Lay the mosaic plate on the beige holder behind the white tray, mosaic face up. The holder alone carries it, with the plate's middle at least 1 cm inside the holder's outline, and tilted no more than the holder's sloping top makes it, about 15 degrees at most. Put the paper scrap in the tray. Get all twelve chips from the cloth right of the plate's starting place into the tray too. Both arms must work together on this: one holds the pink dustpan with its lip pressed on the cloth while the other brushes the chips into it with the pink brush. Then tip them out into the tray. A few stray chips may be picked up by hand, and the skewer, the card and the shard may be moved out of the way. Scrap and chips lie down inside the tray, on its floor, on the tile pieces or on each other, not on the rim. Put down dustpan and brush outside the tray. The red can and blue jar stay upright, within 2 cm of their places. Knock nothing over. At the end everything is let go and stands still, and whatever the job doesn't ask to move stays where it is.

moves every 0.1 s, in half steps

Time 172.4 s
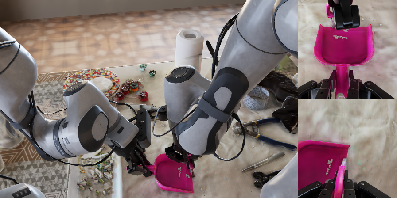C539 R529712435515598510597484520011e567557373 L499717433550587500500500400027e408578382

R495504468498496489490 L496508499
R490502469497500495490 L498508500
R488500471496502501490 L498506500
R484500470495502505490 L500504500
R480498471494502509490
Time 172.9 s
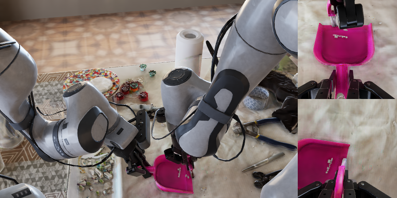C539 R529713434516598510596483520011e567557372 L498718432549587499500499400027e408579382

R476496470493500515490
R472496469494498517490
R471496471494498519490 L503498503
R471496473496498520490 L503498503
R471496475496498518490 L503498503
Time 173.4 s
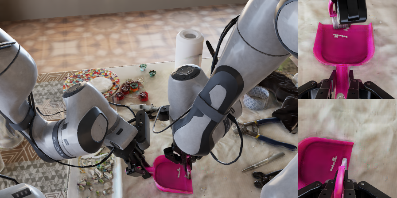C539 R527712433507600506598492520011e567557371 L498718432549587499500499400027e408579382

R473480476497498512490 L503498503
R476464478498496508490 L503498503
R482444480 L503498503
R489426485502496500490 L504498501
R501430484503498495490
